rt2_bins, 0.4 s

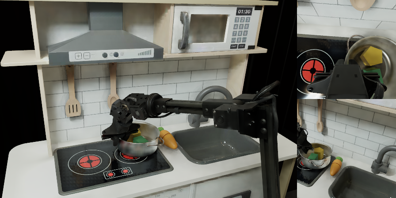R 403 137 100, 50 0 -87, 2 -100 1, 9. Camera -193 340 476, 83 -40 -38, -42 -91 3

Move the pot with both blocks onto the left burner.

0 128 129 150 127 128 127 255
